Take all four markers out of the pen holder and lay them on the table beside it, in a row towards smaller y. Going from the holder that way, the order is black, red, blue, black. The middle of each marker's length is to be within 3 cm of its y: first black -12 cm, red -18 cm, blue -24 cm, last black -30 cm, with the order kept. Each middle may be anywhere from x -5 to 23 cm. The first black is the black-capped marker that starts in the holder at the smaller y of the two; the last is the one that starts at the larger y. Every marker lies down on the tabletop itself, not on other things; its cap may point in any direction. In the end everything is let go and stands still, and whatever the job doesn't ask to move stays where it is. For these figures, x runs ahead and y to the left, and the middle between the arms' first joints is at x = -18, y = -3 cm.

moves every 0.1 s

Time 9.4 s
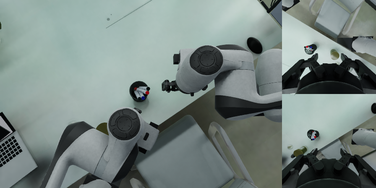C581 R537711288500600499600500499085e655628290 L490713253500600497455497411085e436627150

R492510506494501505460 L496499497
R483520513488502509460 L492498494
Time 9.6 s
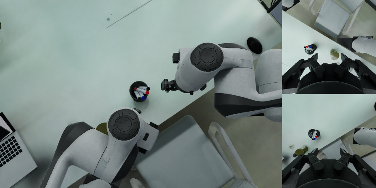C581 R535713289496600493600504498077e655628291 L489713253500600497455497411085e435628149

R480530519485502511460 L481497488
R482531517485502511460 L475496484
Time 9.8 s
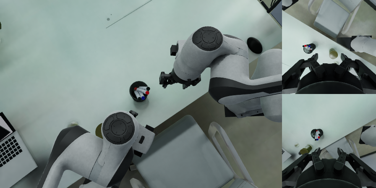C581 R531719294487598483599512495060e654628293 L485712250500600497455497411085e433630145

R480529513485503512461 L469495479
R482530514485503512470 L467495477
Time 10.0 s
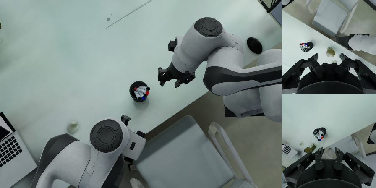C581 R528723296480595475598518492047e653627295 L480711247500600497455498411085e431633140

R482531514485502511479 L466495477
R481531513485502511487 L466495478
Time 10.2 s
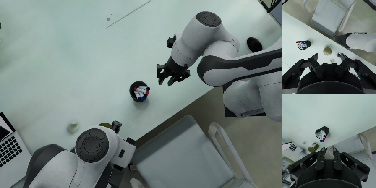C581 R524731300470588464595527487028e647626302 L471709241500600497455498411085e428641131

R481531513485502512500 L470495480
R482531512485502512500 L472496481
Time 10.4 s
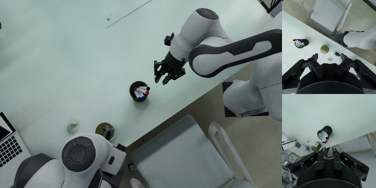C581 R521737302462581455593533482026e640625309 L465708237500600497455498411085e427646125

R484530510486502511500 L480498487
R483528511487502511500 L487499491
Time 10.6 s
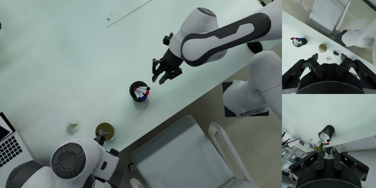C581 R518743304455573448590538477026e633626317 L462708235500600498455498411085e427650122

R486523507490502509500 L495499497
R489520504492502507500e470505519 L498500499
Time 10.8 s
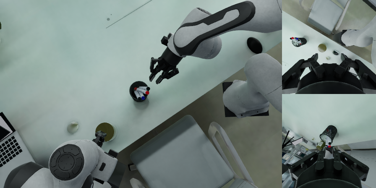C581 R516747306451567444587541473026e629627322 L461708234500600497455498411085e427651121

R494511501496501503500e481501505
R497504501
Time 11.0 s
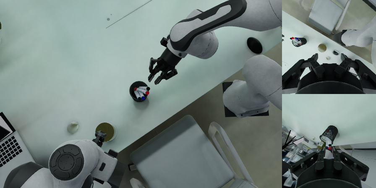C581 R514750306449564442586543471026e624627324 L461708234500600497455498411085e427651121

hold
hold
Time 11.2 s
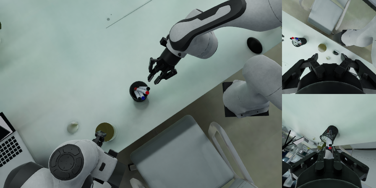C581 R514750306449564443586543471026e624627324 L461708234500600497455498411085e427651121

hold
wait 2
R495510494
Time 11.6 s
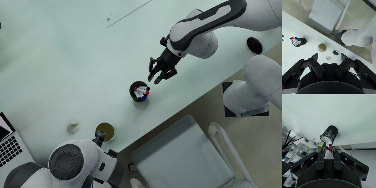C581 R514750305449564442586543471026e623627324 L461708234500600497455498411085e427651121

R490521488
R487524487
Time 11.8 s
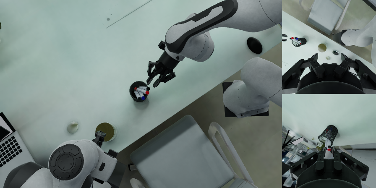C581 R512755302449564442586542471026e618628326 L461708234500600497455498411085e427651121

R488518491502500501500
R492509497
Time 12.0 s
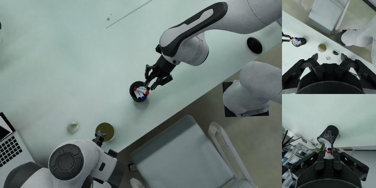C581 R510757300449564442586543472026e613630329 L461708234500600497455498411085e427651121

R496507498
R498504500500500500475
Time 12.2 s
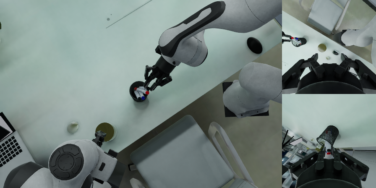C581 R510759300449564442586543472024e613631331 L461708234500600497455498411085e427651121

R497502500500500500475
R498501500500500500478
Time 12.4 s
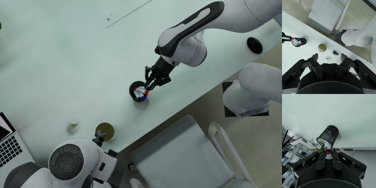C581 R509759300449564442586543472015e612631331 L461708234500600497455498411085e427651121

R499501500500500500485
R501493500500500500485
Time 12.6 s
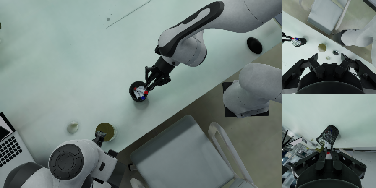C581 R509758300449563442586543472015e613631330 L461708234500600497455498411085e427651121

R503485499500500500485
R507467498
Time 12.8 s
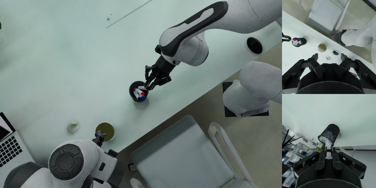C581 R510754300448563442585544471015e616629327 L461708234500600497455498411085e427651121

R511456495
R512448495
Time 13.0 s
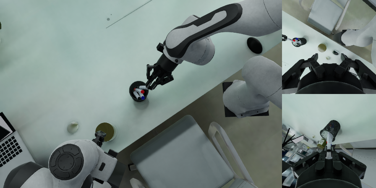C581 R511745299449563442586543472015e625627322 L461708234500600497455498411085e427651121

R513446495
R513447495
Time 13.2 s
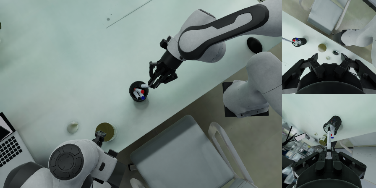C581 R513733298448563442585544471015e638628319 L461708234500600497455498411085e427651121

R513453494
R507474496
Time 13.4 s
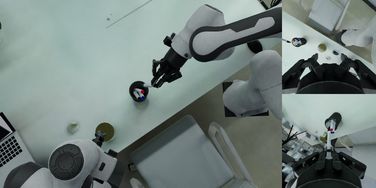C581 R515724297448563442585544472015e647629315 L461708234500600497455498411085e427651121

R503492499
R500507499
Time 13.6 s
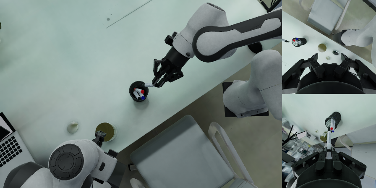C581 R516724297449564442586543472015e649629314 L461708234500600497455498411085e427651121

R499503499
hold
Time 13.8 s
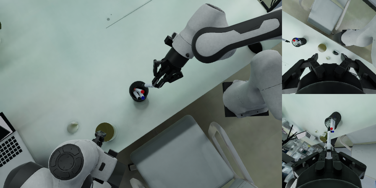C581 R516724296449564442586543472015e649629314 L461708234500600497455498411085e427651121

hold
hold
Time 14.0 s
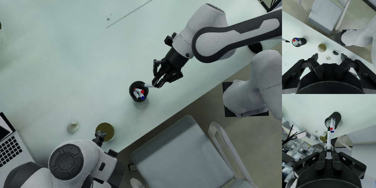C581 R516724296449564442586543472015e649629314 L461708234500600497455498411085e427651121

R511501492510497497490
R524502483520495493490
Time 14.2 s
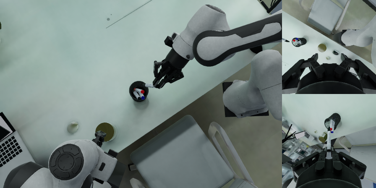C581 R517725296451566444586544476015e649629313 L461708234500600497455498411085e427651121

R527513480525495491490
R522524486524495492490
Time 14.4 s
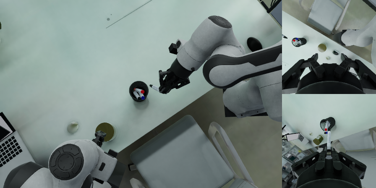C581 R524728290459581458591541490015e654629302 L461708234500600497455498411085e427651121

R511536494523495492490
R504537497524495491490
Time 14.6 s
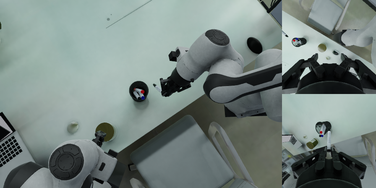C581 R526735289466589470593536501015e649626298 L461708234500600497455498411085e427651121

R500536500524495492490
R499537501525494492490
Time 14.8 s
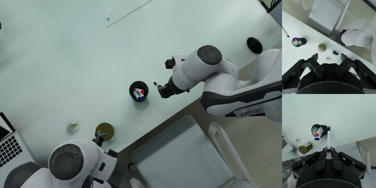C581 R526743289473595485595529511015e640622292 L461708234500600497455498411085e427651121

R498536501525494493490
R497536501524495492490
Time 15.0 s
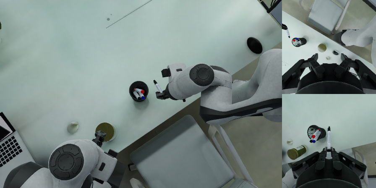C581 R526751288479598501596520520015e630620286 L461708234500600497455498411085e427651121

R496536503524495493490
R495535503525495493490
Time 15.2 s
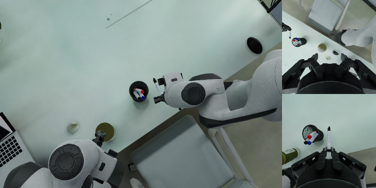C581 R526758289485598516596510527015e619620281 L461708234500600497455498411085e427651121

R495536501520496495490
R494537501516497496490
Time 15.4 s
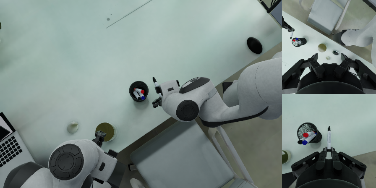C581 R526765289488595528595503531015e608621282 L461708234500600497455498411085e427651121

R493539500508498498490
R493540499503499500490e438516551
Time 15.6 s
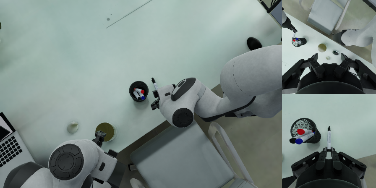C581 R525773289490594532595500532015e596623290 L461708234500600497455498411085e427651121

R494535498
R496526499
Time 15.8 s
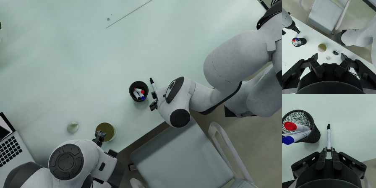C581 R524780289489594532595500532015e587627299 L461708234500600497455498411085e427651121

R498515497
R499511498
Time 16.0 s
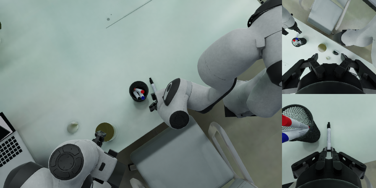C581 R524783288489594533595500532015e583629301 L461708234500600497455498411085e427651121

R499506499500500500514
R500505500500500500511
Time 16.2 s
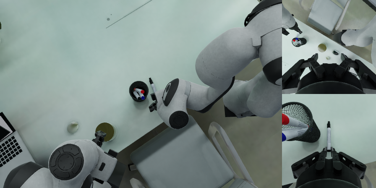C581 R523784288489594532595500532018e582629302 L461708234500600497455498411085e427651121

R500502500500500500511
hold
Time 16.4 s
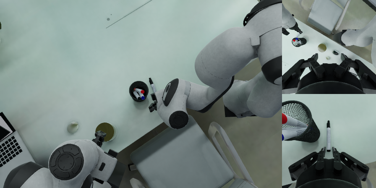C581 R524784288489594532595500532026e582630302 L461708234500600497455498411085e427651121

hold
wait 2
R500486500497501500500
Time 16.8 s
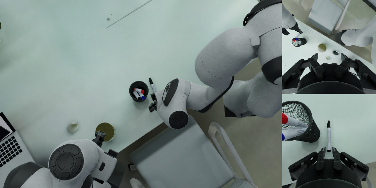C581 R523784288489594532595500532026e583629302 L461708234500600497455498411085e427651121

R499473500493501501500
R499458502485501502500
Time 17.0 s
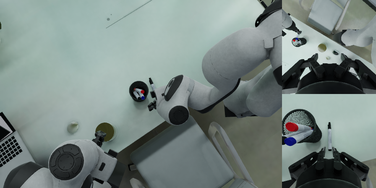C581 R522777288488596526595504531026e589626298 L461708234500600497455498411085e427651121

R501456503480502502500
R499454505476503501500e564486448
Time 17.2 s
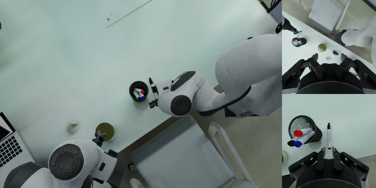C581 R523773288490598518595505530026e597623291 L461708234500600497455498411085e427651121

R492445508472504503500e568489460
R486432514465504506500e573490472
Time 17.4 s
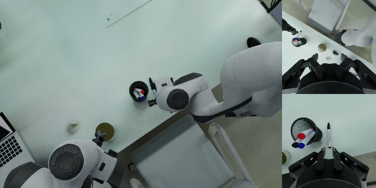C581 R523770288492599514596504528026e600622288 L461708234500600497455498411085e427651121

R485423517459505509500e574492484
R479419516452504511500e564494498
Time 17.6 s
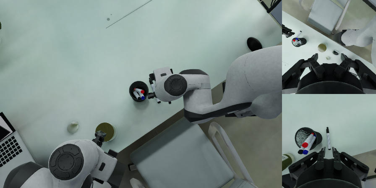C581 R522763295494600505597505522026e607621284 L461708234500600497455498411085e427651121

R473417511447504513500e550495508
R462425512445503515500e522497521
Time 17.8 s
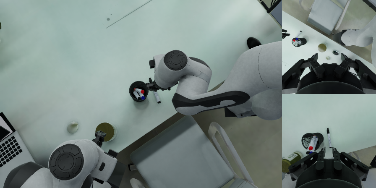C581 R520755299492599485598511516026e613620285 L461708234500600497455498411085e427651121

R454437516448502516500e493500531
R454469516457502514500e463504536
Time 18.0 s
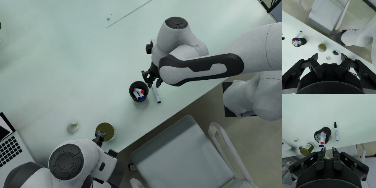C581 R512743302481587454596526508026e611620291 L461708234500600497455498411085e427651121

R464507514470502508500
R483533497484501501500
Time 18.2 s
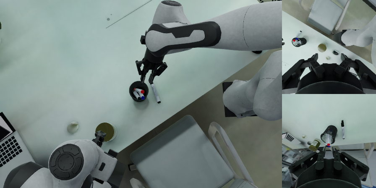C581 R507748304477576439596529501026e600622298 L461708234500600497455498411085e427651121

R490523488489501502500
R495501496494501503500
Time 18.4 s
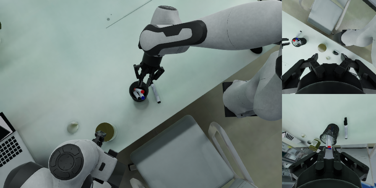C581 R505751302476572435595531499026e595624300 L461708234500600497455498411085e427651121

R499499502
hold
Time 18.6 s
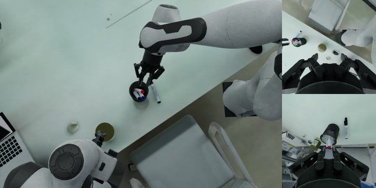C581 R505751303475571434595531498026e595624300 L461708234500600497455498411085e427651121

hold
hold
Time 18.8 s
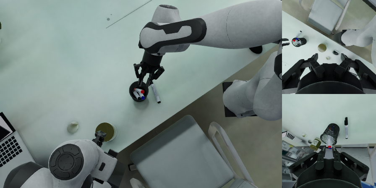C581 R505751302475571434595531498026e594624300 L461708234500600497455498411085e427651121

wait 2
R498508494
R497515488
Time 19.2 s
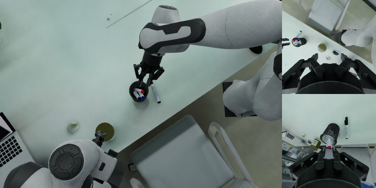C581 R504753301476571434595531498026e593624301 L461708234500600497455498411085e427651121

R496518486
R496514488
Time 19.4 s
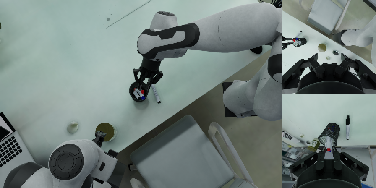C581 R504757298476571434595531499026e591625301 L461708234500600497455498411085e427651121

R497507493
R498505495
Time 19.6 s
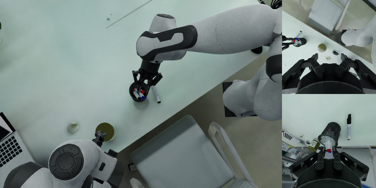C581 R503758297476571434595531499026e590626301 L461708234500600497455498411085e427651121

R499504497500500500474
R499502499500500500474
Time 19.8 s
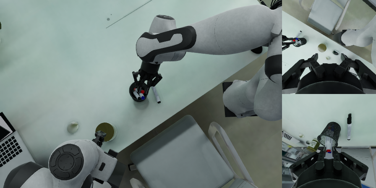C581 R503758296476571434595531499019e589626301 L461708234500600497455498411085e427651121

R499501500500500500477
R499500500500501500485
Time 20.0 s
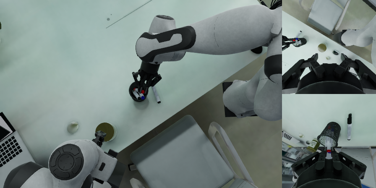C581 R503759296476571434595531498015e589626301 L461708234500600497455498411085e427651121

R501492499500501500485
R502485498501500500485
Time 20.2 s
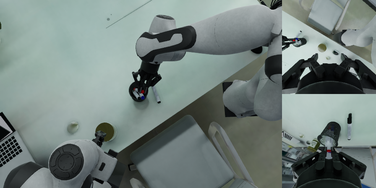C581 R503757296475571434595531498015e590626300 L461708234500600497455498411085e427651121

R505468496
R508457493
